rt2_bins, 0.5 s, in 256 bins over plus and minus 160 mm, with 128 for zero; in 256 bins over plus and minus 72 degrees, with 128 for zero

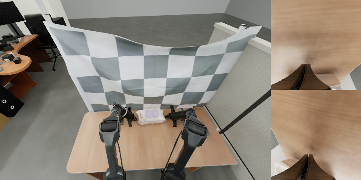R 407 -228 24, 38 50 -78, -89 -2 -45, 0. L 396 44 21, 6 -58 -81, 100 4 4, 0. Camera -83 31 857, 71 0 -71, -3 -100 -3

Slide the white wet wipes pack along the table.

0 121 142 129 129 132 129 255 123 113 128 128 130 128 255
